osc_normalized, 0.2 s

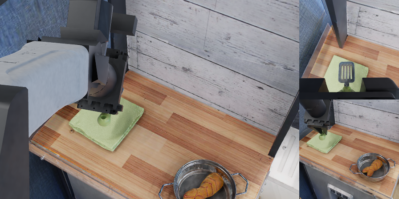R 299 129 62, 53 20 -82, 33 -94 -1, 15. Camera 0 -141 605, 52 31 -79, 52 -86 0

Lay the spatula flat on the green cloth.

[-0.011, 0.031, -0.026, -0.004, -0.004, -0.009, 1.00]
